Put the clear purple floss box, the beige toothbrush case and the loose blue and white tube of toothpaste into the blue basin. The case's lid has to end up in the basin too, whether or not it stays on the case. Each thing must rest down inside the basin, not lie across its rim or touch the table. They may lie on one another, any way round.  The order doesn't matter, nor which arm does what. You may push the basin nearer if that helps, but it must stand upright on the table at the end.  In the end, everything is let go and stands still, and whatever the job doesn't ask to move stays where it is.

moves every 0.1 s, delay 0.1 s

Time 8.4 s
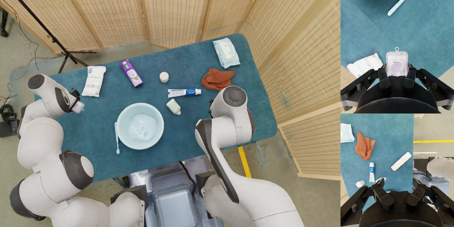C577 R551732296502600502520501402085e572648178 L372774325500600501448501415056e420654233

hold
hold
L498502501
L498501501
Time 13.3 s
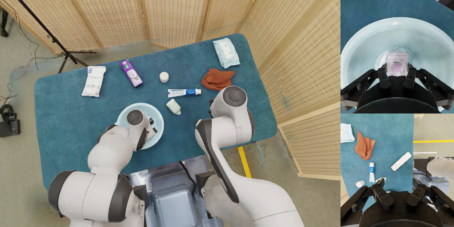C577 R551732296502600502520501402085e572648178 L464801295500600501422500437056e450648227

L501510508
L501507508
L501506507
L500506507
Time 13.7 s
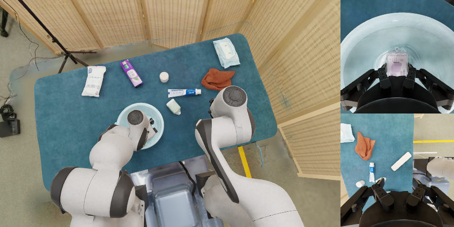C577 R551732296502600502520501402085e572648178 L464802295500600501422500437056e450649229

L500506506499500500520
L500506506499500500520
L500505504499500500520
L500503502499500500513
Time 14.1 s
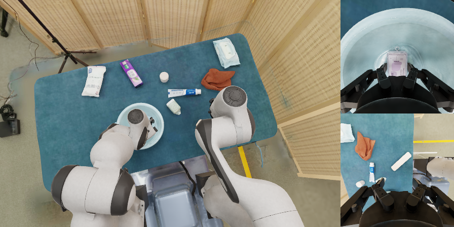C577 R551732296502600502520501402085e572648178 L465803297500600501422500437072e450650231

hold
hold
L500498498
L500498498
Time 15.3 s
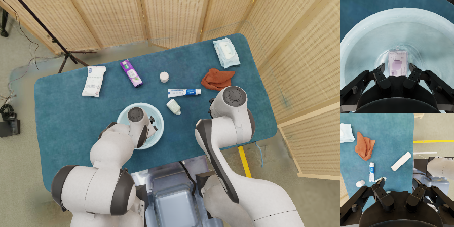C577 R551732296502600502520501402085e572648178 L465798297499600499422499437076e449648226

L493417494502500500509
L486416487502500500509
L471427475502500500507
L458438465
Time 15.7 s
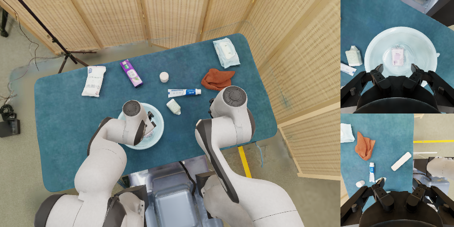C577 R551732296502600502520501402085e572648178 L463775298499600500422499438085e445641207

L448449457
L443456453
L442458452
L442458452
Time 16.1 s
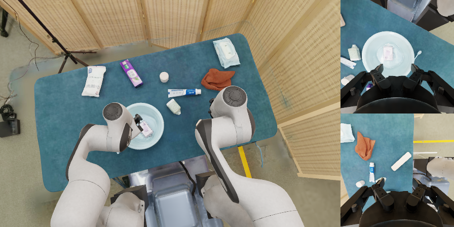C577 R551732296502600502520501402085e572648178 L447761288501600499422500437085e441640186

L443458453
L444458454
L444459455
L445460455
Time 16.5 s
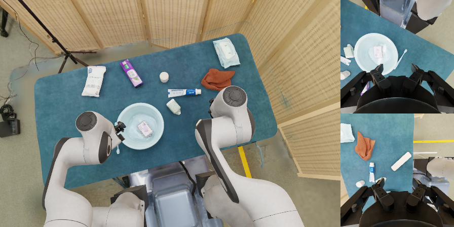C577 R551732296502600502520501402085e572648178 L428746275501600499422500437085e440645164

L449464458
L453468462
L469479474
L482489485
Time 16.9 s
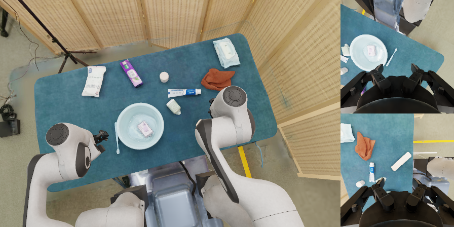C577 R551732296502600502520501402085e572648178 L417737266501600501422502437085e441650152

L491497493
L494502496
L495503497
L496503498
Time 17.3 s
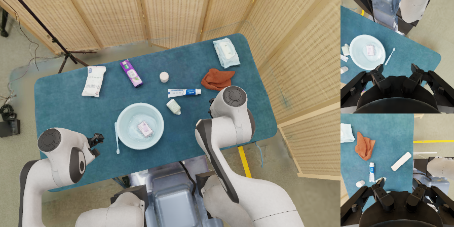C577 R551732296502600502520501402085e572648178 L415736264500600501422501438085e442652149

L498503499
L500502499
hold
L502500501
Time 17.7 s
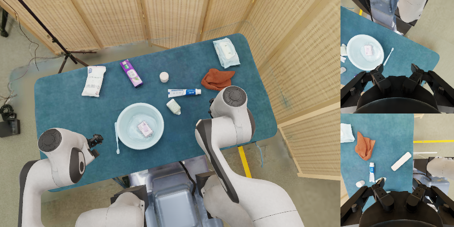C577 R551732296502600502520501402085e572648178 L414736263499600500422500438085e442652149

L502500502
L501499502
L501499501
hold
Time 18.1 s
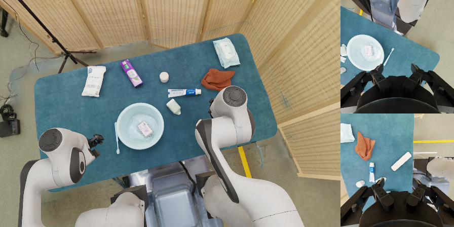C577 R551732296502600502520501402085e572648178 L415737264500600500422500438085e442652149

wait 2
R499500502e500499503
R496501509e499495511
R492503520500501500500e497489524
R486507534500502501500e494482541
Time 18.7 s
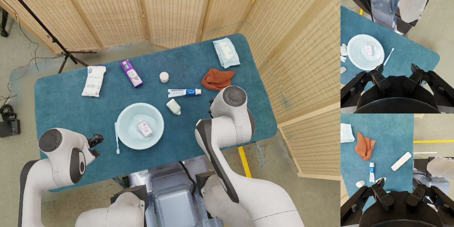C577 R551732297502600502520502402085e572647180 L415736264499600501422500437085e442652148

R480512548499503501500e491477560
R473519559498505501500e488475577
R468528569498506501500e484477592
R463537575497506501500e480482603
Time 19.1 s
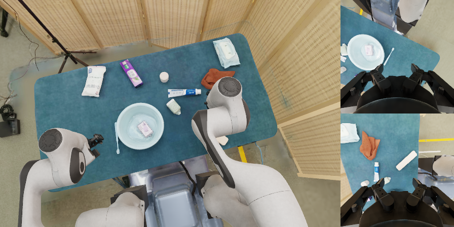C577 R546735310501600504517503402085e569643194 L415736264499600501422500437085e442652148

R461547579497506501500e476490610
R459557580497507501500e473499613
R458565578497507501500e470510613
R459572574497507501500e469519609
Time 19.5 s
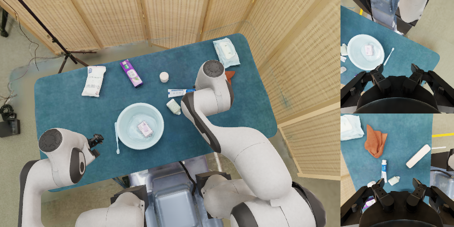C577 R536748330501600502512502401085e564641221 L415736264499600501422500437085e442652148

R461575567498507501500e469528601
R463575560498507501500e470534591
R466571551499506501500e472536578
R471563542499506501500e475536565
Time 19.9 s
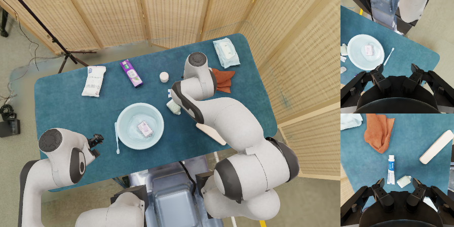C577 R526770346500600500508500400085e556647246 L415736264499600501422500437085e442652148

R477551534500505501500e480531550
R484535525500504501500e485524534
R490519518500503501500e491515520
R494508512501503501500
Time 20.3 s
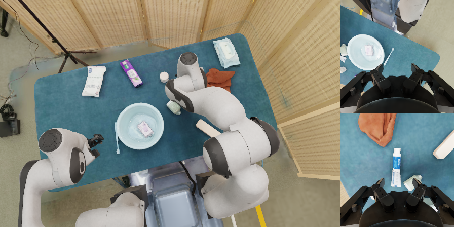C577 R521783352500600499505499400085e552654258 L415736264499600501422500437085e442652148

R496502508501503501500
R497500506
R497501504
R497501504
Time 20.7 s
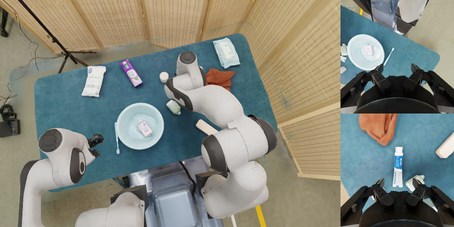C577 R521783354500600500504500400085e551655260 L415736264499600501422500437085e442652148

R497502503
R498502502
R499502502
R500502501
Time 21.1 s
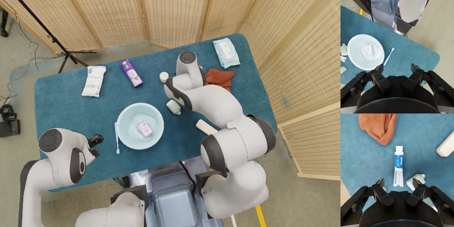C577 R520783354500600500503500400085e551655260 L415736264499600501422500437085e442652148

hold
hold
hold
hold
R512507499500500500485
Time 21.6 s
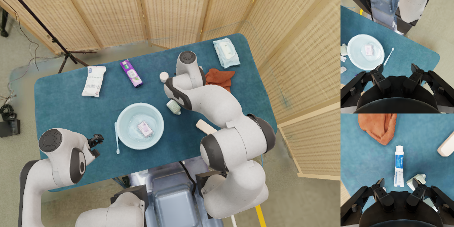C577 R520783355500600500503500400085e551656261 L415736264499600501422500437085e442652148

R524516498500501500485
R528530497500501500488
R528541495
R521539494
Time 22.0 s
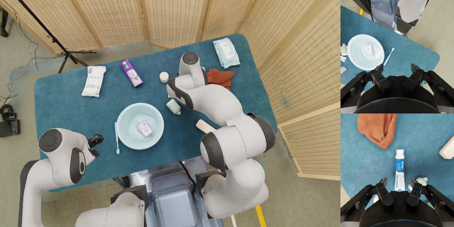C577 R526789355500600501500501400070e551657263 L415736264499600501422500437085e442652148

R512539495
R505538496
R502530497
R501523497
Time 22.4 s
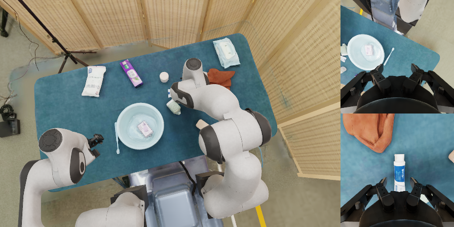C577 R529801354501600500499500400070e550661268 L415736264499600501422500437085e442652148

R500514498
R500507499
R499503500
hold
